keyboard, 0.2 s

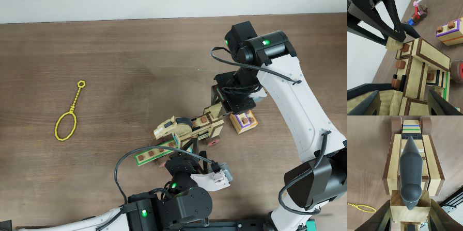R 117 690 278, -32 94 -13, 40 1 -92, 30. L 60 684 170, 36 35 87, 45 74 -49, 43. Camera 896, 0 94 35, 100 0 0

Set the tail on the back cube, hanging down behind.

R> a1 f1 x30
